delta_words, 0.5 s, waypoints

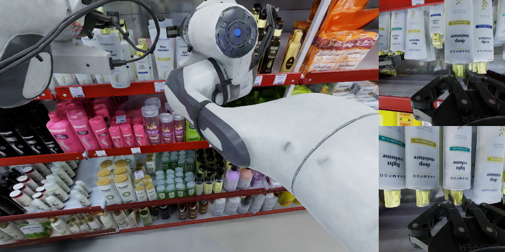R -15 175 625, -24 25 94, -97 2 -26, 21. L -206 131 521, 6 34 94, -100 0 7, 21. Camera 982, 0 67 74, 100 0 0

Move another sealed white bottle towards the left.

R right 4 down 3 near 7 cw 1 close 21 L right 0 close 21
